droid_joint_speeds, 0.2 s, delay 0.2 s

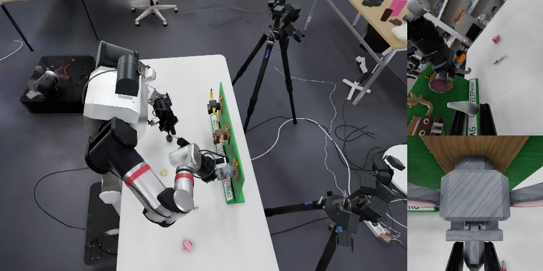R joints -58 -62 73 -126 -21 76 -1, 340 -166 190, 50 1 -87, 1 -100 0, 21. L joints 10 44 -24 -111 126 42 -97, 167 77 213, 26 -94 -21, -60 1 -80, 13. Camera 231 -695 1285, 7 57 -82, 99 -13 0

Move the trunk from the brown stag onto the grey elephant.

[0.02, 0.02, 0.01, 0.04, 0.03, -0.02, 0.00, 1.00, 0.00, 0.00, 0.00, 0.00, 0.00, 0.00, 0.00, 1.00]
